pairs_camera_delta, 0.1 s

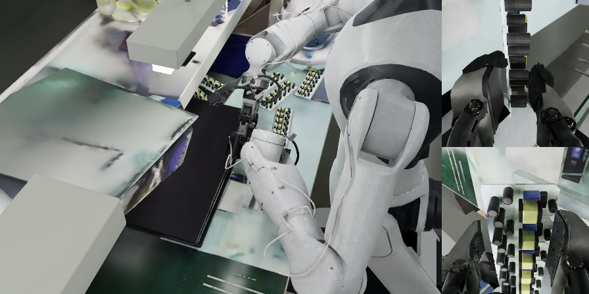R 65 -27 1271, -22 97 10, 25 -4 97, 53. L 159 6 1230, 24 -4 97, 25 -96 -10, 16. Camera 1044, 0 -70 -72

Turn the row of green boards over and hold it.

R: grip=+1 | L: position x=+0 y=+0 z=+0 grip=-16
